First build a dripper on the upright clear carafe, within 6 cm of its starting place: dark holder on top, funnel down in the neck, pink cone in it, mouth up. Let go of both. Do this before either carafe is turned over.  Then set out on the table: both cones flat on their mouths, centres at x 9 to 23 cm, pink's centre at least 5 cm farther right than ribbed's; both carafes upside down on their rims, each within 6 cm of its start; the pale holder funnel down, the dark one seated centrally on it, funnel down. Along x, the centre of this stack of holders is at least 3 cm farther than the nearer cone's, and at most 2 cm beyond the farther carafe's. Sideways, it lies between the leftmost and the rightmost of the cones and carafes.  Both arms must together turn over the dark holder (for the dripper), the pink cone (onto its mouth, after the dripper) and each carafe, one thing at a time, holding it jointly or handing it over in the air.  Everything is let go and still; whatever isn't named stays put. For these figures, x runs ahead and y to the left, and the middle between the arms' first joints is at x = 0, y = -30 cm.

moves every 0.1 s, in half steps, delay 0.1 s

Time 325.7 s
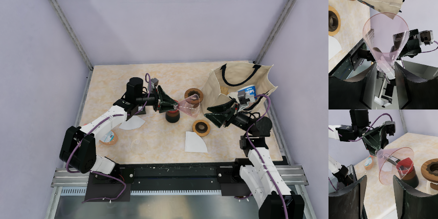C559 R539666345414483547537542583047 L508675360594529519528404508030

R499504480494490501500 L479560455494502555490
R498502486496492499500 L477558455494502555490
R497502490498494498500 L473554456494500555490
R497504494 L473550458496500555490
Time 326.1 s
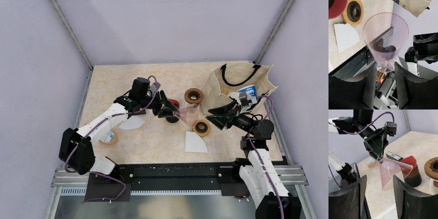C559 R539666343412483544534542584047 L507683354582554516553416511030

R497502496 L471552458497500557490
L471556456495502559490
L469560458493500562490
L468566460491500562490
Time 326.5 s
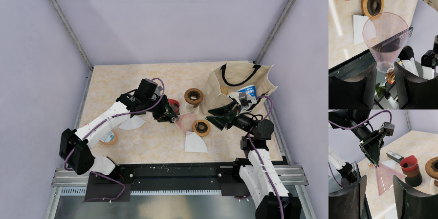C559 R539667342411483543533542584047 L506687348567573515572431510030

L465568459490500564490
L463566459492498564490
L463560459492498564490
L461558459492498564490
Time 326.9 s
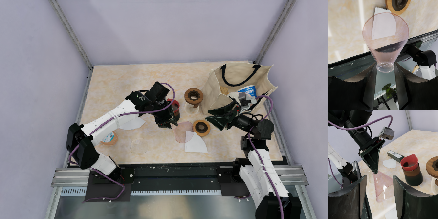C559 R539667342411484543533543584047 L504695342545588513588454509030

L460556462492496564490
L458554462492494564490
L455554460491492562490
L456552464493492558490
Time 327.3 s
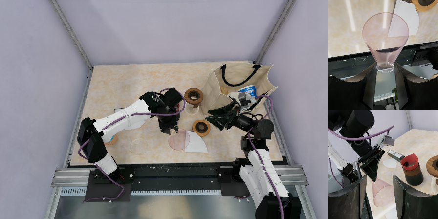C559 R539667342411484543533544584047 L503701336521597510597478508030

L457552470493492550490
L458550476495492543490
L461536484497492533490
L466532489498494525490
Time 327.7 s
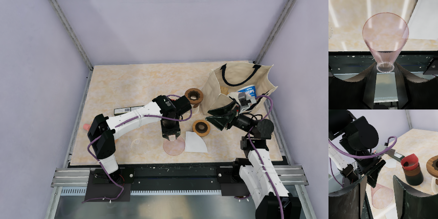C559 R539667342411484543533544584047 L501707333505600508599494509030

L471528492497494519490
L472532492496496517490
L472532490496496515490
L472536490496496515490
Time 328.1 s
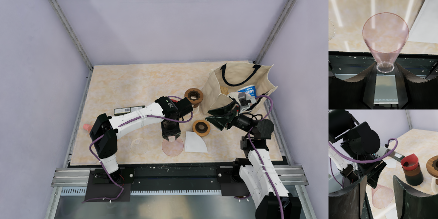C559 R539667342411484543533543584047 L501709333501600509599498510030

L472538488496496515490
L474540488496496513490
L474538490496498513490
L474536490496498513490
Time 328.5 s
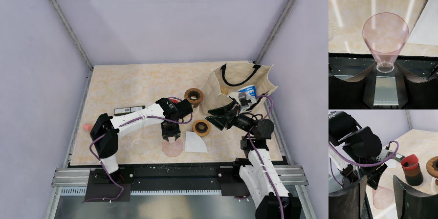C559 R539667342411484543533543584047 L500712333501600509599498511030

L474530490496498513490
L474528490496498513490
L472526488494498515490
L472526488494498515490
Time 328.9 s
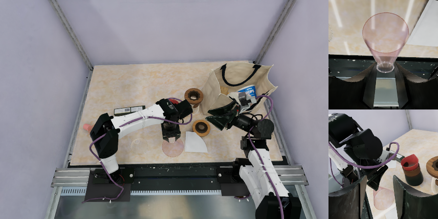C559 R539667342411484543533543584047 L501712333501600509599498511030

L470524488494498515490
L472522488494498515490
L474520490496498513490
L478514491498498510490
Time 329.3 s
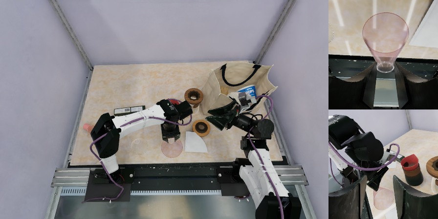C559 R539667342411484543533543584047 L500714333499600508599500511030

L485506494499498506490
L487504494
L487504494
L487504494
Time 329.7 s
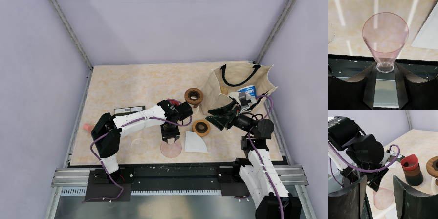C559 R539667342411484543533543584047 L499715333498600508599501512030

R493484505502500498500 L487504494497500505536
R485466510505500495500 L487502494497500505536
R477444520509500491500 L487502496497500505534
R470436527510500488500 L496494501
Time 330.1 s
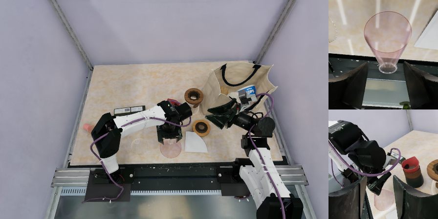C559 R538662342411484542532541585047 L497716332495600507599504512064

R471446533506502487500 L503492504
R469452535505502481500 L505484503
R467456533505504477500 L507476505
R469474521503500467500 L507460505
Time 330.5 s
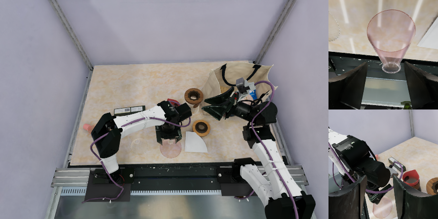C559 R532647346408486537532532589047 L496716331493600506599506512065

R475498510500500462500 L509442509503500493500
R487540494493498453506 L510430515502500490500
R491568483488496447506 L507426517500498486500
R496584472485494444507 L502430526496498476500
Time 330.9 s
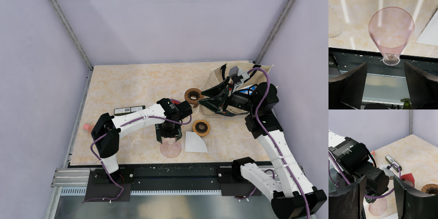C559 R528643347407501536535525590053 L497710331494600506599506512065

R497590468485492442500 L497430535491496467500
R500590462487490439505 L495430545487496457500
R502588459486488437500 L500428551488498447500
R505586455488488437506 L506428552487500441500
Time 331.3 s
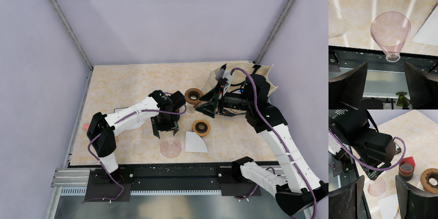C559 R526651343409527531537521590058 L493705338503600500598497519065

R507584456488488437500 L512428553488502437500
R511582456490488437506 L517428556488502433500
R513572455491488439500 L519424560489504431500
R516570461493488438505 L520418564491502427500
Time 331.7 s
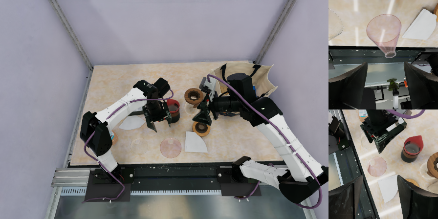C559 R524661338419554522537517592064 L490700345524597491594479527065

R517572467493488440500 L520416566493502426500
R526578484495484440500 L520422566493504426500
R532582495497480442500 L520426566491504427500
R539586514500476447500 L518428564491504429500
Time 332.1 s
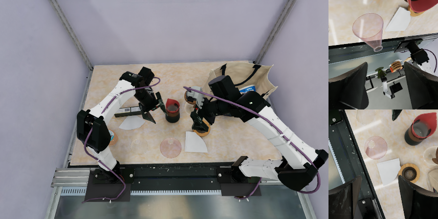C559 R525671335437576515535511593067 L489692355549586487583458535065

R540586522501470453500 L515424560491502429500
R533566517503472465500 L515430544497504440500
R534566523501470467500 L514430540497504442500
R537570529501470467500 L510428541497502444500
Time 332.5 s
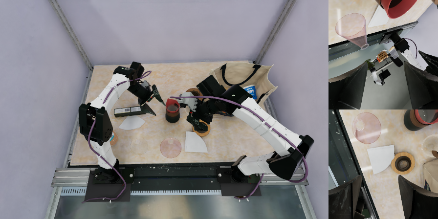C559 R528681339451587509526505596067 L489688362566573483572444541065

R537570529499472470500 L508432541498502448500
R539576530499470468500 L504436540498500450500
R541580528499468466500 L503438536499500454500
R540576522497470468500 L505440530502500457500
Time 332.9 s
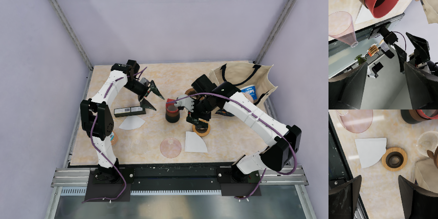C559 R531690346463593506516500599067 L488684367577561481562436546065

R542586524495470466500 L504442528504500461500
R545588528495470464500 L504448524504500463500
R540578524495472470500 L505450519505500467500
R536576523498474472500 L505456517506500473500
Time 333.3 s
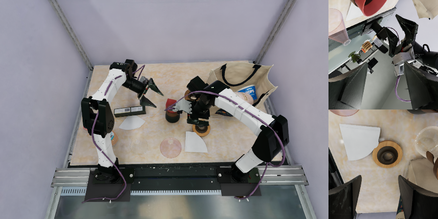C559 R536701352479598501502500600067 L488681370583552480554432549065

R533568515498476476500 L504458516509500476500
R530562514497480480500 L504460514511502478500
R528558508495484483500 L504462514511502478500
R525552502494488487500 L502464514509500480500
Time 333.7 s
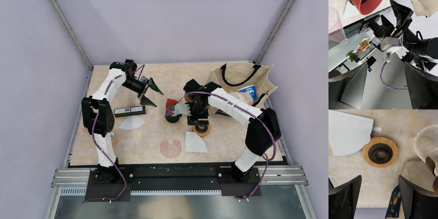C559 R538708356488599501494498600067 L489681370584551480553431549065

R523546494494490489500 L502466514509500480500
R521540491495490491500 L502468512507500483500
R521532489493492493500 L503476508506500485500
R518532485493494495500 L505484503502502490500
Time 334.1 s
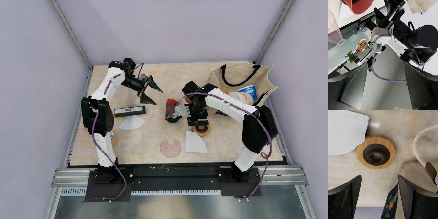C559 R539713358492600502490497599067 L489677372587546482549426546065

R518534483491496495500 L504494499
R519536479491498495500
R517534479489498496500
R517532481491498495500
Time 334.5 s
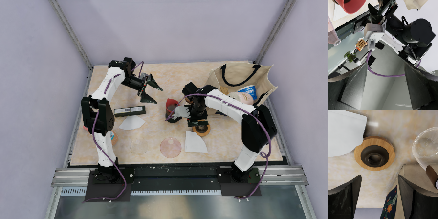C559 R539715359492600502490497599067 L489676372588543482547424546065

R517526481491498495500
R519524479491498495500
R519520477489498496500
R519520477489498496500
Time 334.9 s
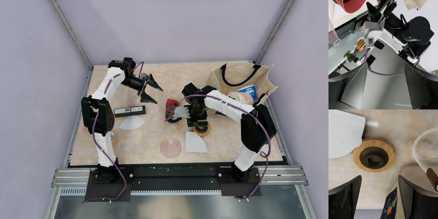C559 R539716359492600503490497599067 L489676372588543481547424546065

R519520477489498496500
R519520477489498496500
R515516479490498498500
R510508484494498499500
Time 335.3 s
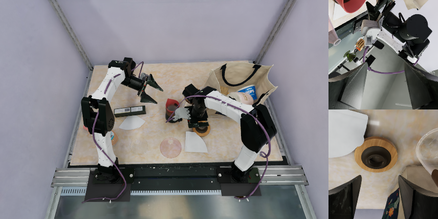C559 R541718358494600500489499599067 L489676372588543481547425546065

R502502490
R500500490
R499498494
R497498496
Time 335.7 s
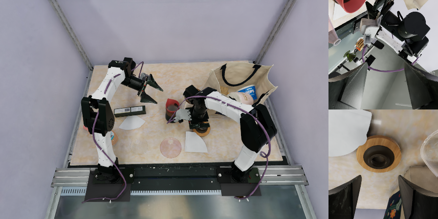C559 R541719357494600499489501599067 L489676372588543481547425546065

R499498496
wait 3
R498496500
hold
R500504500
R500514500
R502530498
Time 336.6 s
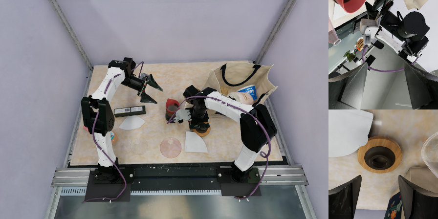C559 R542719356494600498489502599067 L489676372588543481547425546065

R502542500
R497548507
R494548513
R491540518505500503500
